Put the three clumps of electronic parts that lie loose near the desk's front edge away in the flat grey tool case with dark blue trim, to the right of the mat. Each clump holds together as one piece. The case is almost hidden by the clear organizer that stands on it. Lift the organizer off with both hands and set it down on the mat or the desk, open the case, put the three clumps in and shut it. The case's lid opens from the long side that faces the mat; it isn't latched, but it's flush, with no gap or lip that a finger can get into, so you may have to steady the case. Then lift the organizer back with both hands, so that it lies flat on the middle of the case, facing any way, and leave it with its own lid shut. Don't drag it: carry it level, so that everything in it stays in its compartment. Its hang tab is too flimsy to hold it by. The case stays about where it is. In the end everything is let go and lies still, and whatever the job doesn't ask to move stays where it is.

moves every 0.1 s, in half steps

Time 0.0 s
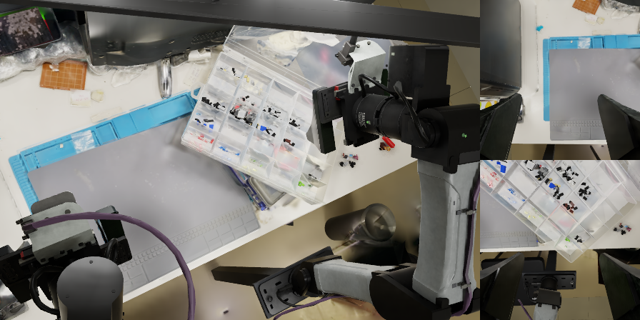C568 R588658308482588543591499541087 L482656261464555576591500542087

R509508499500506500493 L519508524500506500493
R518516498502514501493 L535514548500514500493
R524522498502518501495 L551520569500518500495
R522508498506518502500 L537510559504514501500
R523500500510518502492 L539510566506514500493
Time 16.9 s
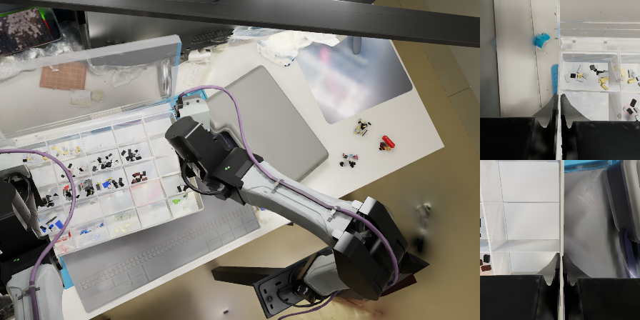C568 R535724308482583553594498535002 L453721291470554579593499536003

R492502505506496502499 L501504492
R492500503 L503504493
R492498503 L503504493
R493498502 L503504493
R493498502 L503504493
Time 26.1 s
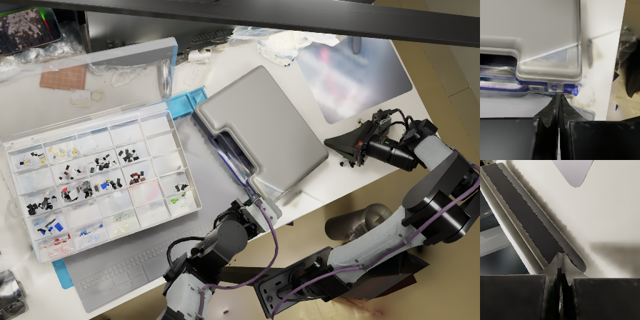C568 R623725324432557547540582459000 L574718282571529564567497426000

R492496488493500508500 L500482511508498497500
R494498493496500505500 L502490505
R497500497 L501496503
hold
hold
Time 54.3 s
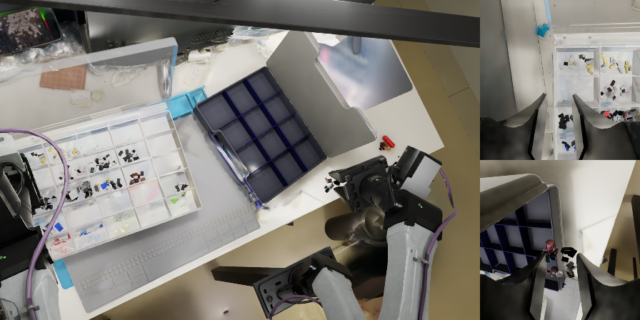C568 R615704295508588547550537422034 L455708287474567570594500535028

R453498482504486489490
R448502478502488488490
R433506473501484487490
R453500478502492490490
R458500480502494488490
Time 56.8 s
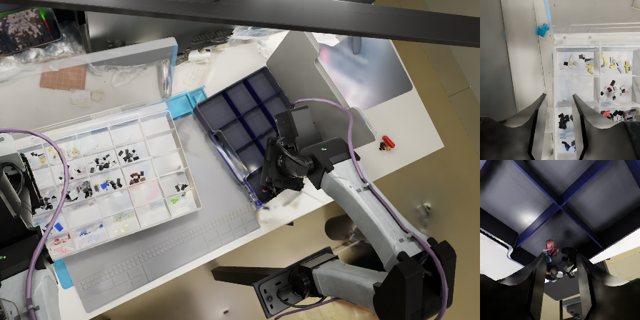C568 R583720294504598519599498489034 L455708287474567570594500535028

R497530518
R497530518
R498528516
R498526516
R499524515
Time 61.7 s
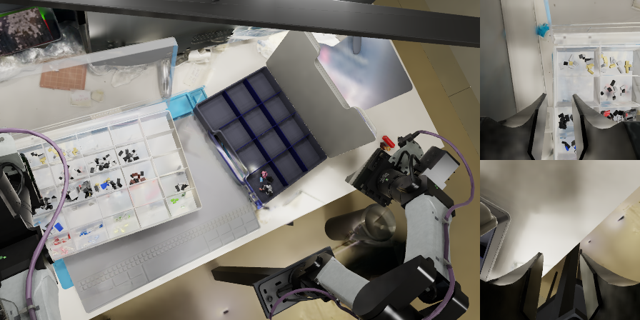C568 R639718299504589546590517460043 L455708287474567570594500535028

R557482597510494485506
R553482597508496484500
R547484597505496481505
R543484595503500482505
R540484597501500481500
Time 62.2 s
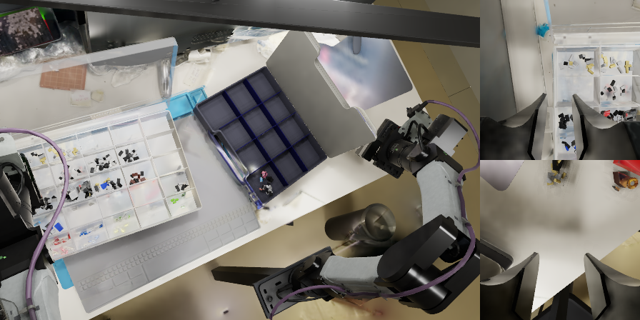C568 R647717316508588547592512463052 L455708287474567570594500535028

R541486595501502481506
R537488587499504480506
R532490574498504482500
R528490562499504485500
R519492539498502489500
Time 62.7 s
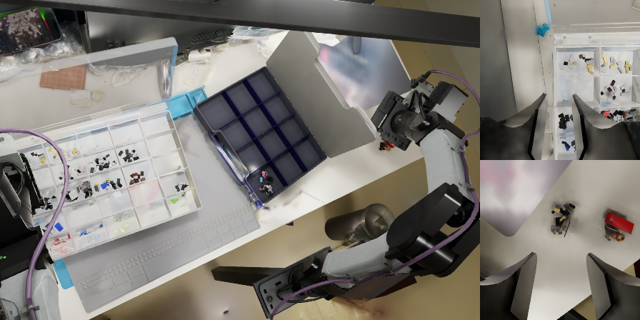C568 R652716332514587547593505463057 L455708287474567570594500535028

R515502527497502490500
R511510521497502492500
R509516523497502492500
R509514523498500493500
R510508525501500492500
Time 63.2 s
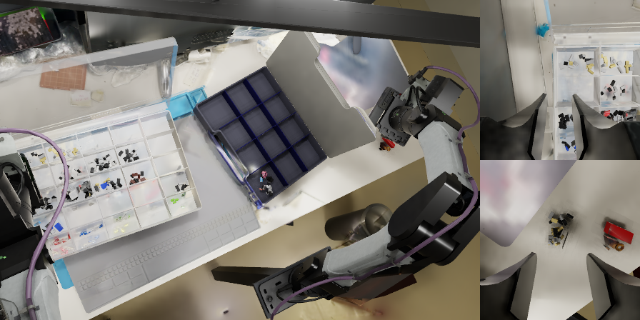C568 R653719334515589544592503462057 L455708287474567570594500535028

R511504528504500491500
R513502533504500491500
R511502532504500491500
R511500528504500491500
R509498523504500491500
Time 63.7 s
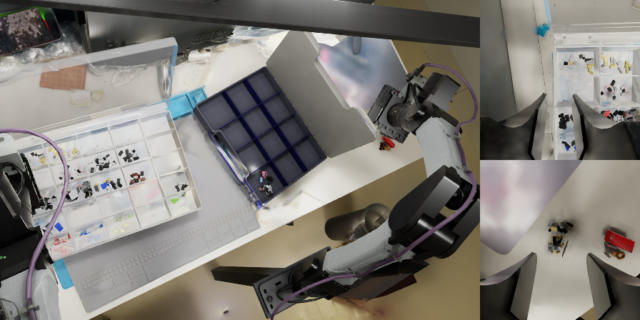C568 R654721336516589543592502462057 L455708287474567570594500535028

R507494520505500491500
R508494518505500493500
R506494517505500493500
R507496515503500493500
R505496515502500494500
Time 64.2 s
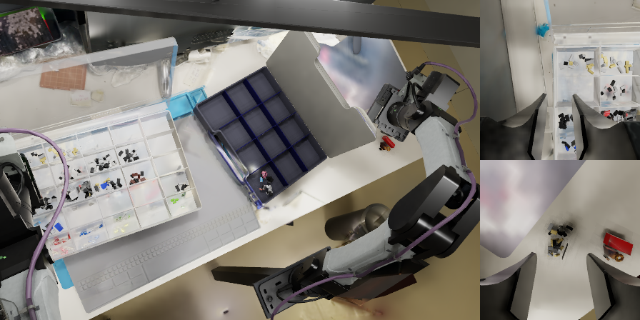C568 R654721337518588544592501462057 L455708287474567570594500535028

R505496510
R504498506
hold
hold
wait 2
R493516497
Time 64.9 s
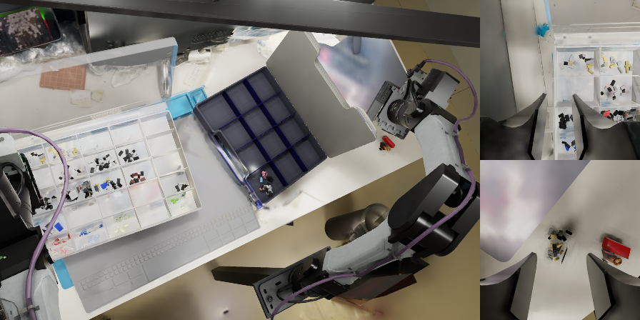C568 R655720339519587545592499462057 L455708287474567570594500535028

R489530496
R487534495
R485546488
R489548485
R493546485
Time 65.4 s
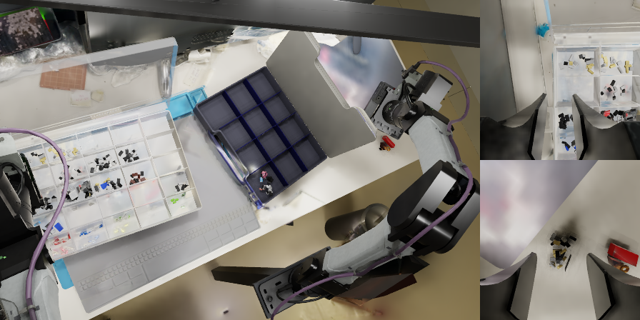C568 R654724340520586546592499462057 L455708287474567570594500535028

R492536486
R494532487
R492530486
R493536485
R491538484
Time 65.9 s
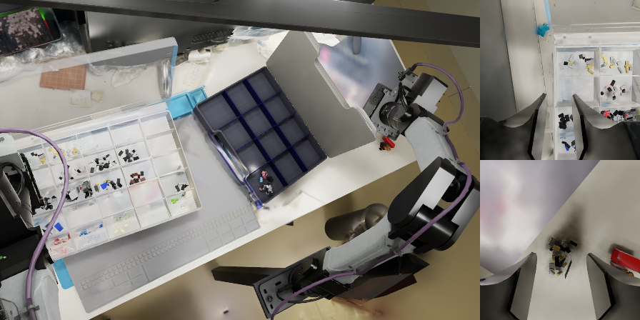C568 R655727340520586547592499462057 L455708287474567570594500535028

R492538482
R492530482
R491524484
R491520484
R489520483
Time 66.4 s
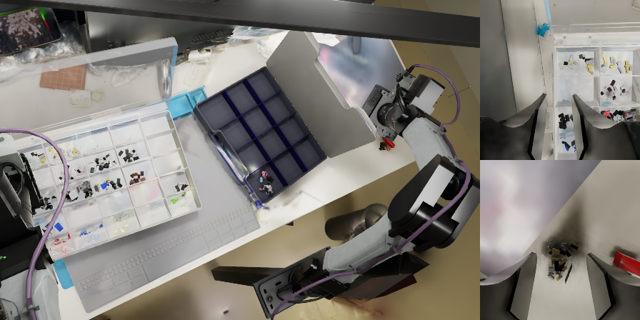C568 R655729340520586547592499462057 L455708287474567570594500535028

R490520481
R490522481
R491518484
R495510490
R497504497
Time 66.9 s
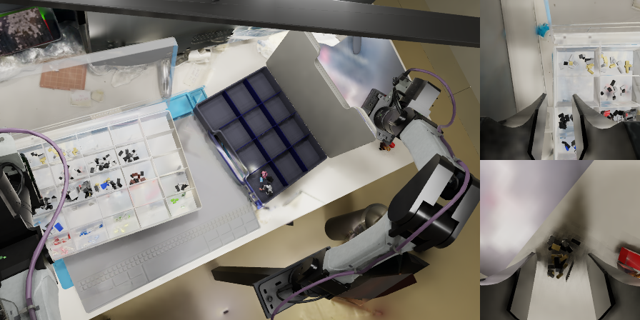C568 R654731338519587545592500462057 L455708287474567570594500535028

hold
hold
hold
R501500498500500500460
R500500500500500500460
R500500500500500500460
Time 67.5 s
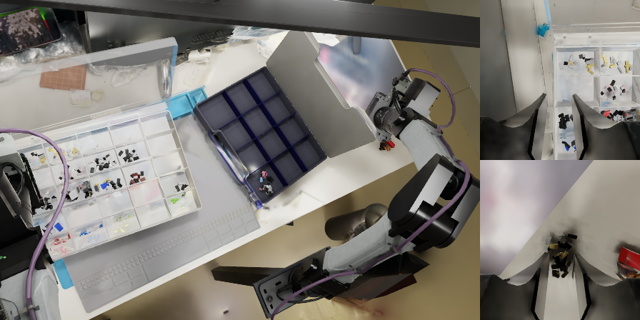C568 R654731338519587545592499461029 L455708287474567570594500535028

R498500499502500501472
R498500499500500500472
R498498499500500500472
R499464497
R499432497
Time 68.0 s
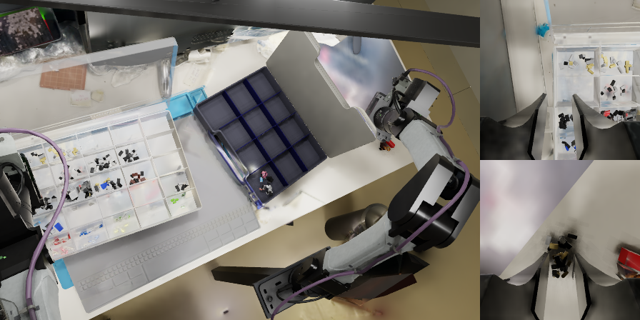C568 R653732338519587545592499461028 L455708287474567570594500535028

R495406473507502503490
R495384451517504506490
R492396426527508508490
R487428410530512511490
R484466406528512515490
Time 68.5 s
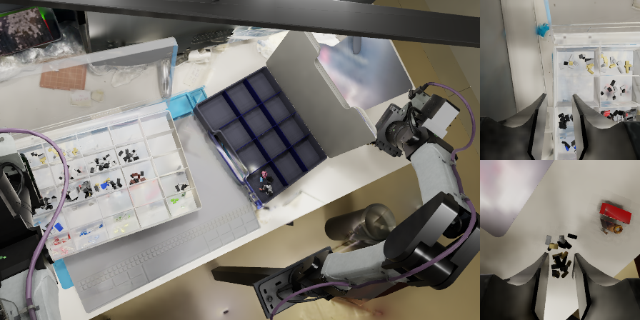C568 R651720324519585550590505457028 L455708287474567570594500535028

R488478448525506512490
R481466467529508507490
R472456472535510503490
R459454455537516503490
R478454473532514501490
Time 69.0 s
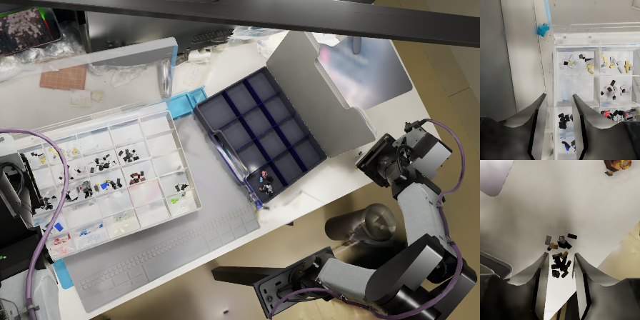C568 R644721310519581556585515450028 L455708287474567570594500535028

R472454483530516501490
R461460483525520501490
R441466465525524501490
R459464478520520499490
R460468476518524498490
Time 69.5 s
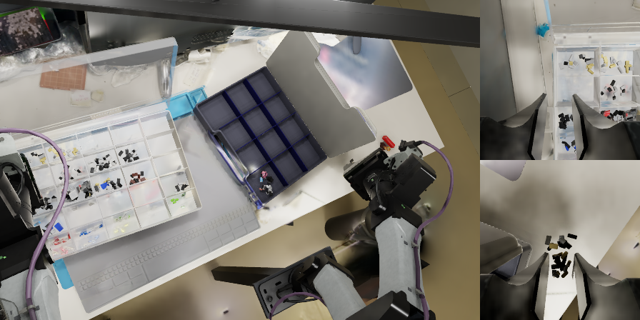C568 R635716304524573564580523444028 L455708287474567570594500535028

R455478468513528501490
R436486450509530504490
R458484458507528503490
R460488459503530503490
R452496458497532503490
